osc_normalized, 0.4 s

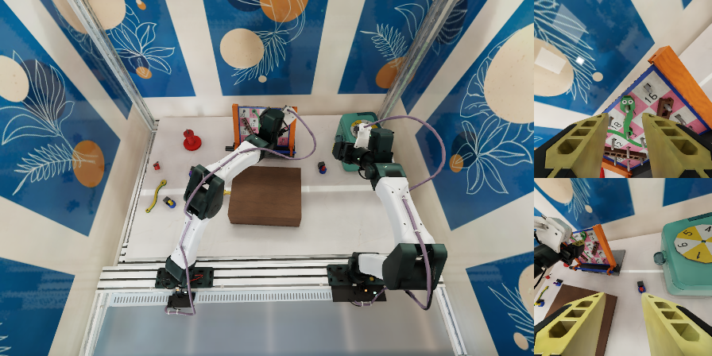R 380 -258 256, 77 31 -55, 14 -93 -34, 43. L 567 -29 222, 94 -13 -33, -33 -66 -68, 41. Camera -146 7 973, 50 0 -87, -2 -100 -1

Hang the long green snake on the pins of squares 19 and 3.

[0.000, 0.000, 0.000, 0.000, 0.000, 0.000, 0.05, -0.042, 0.034, 0.047, 0.005, 0.003, -0.002, 0.09]
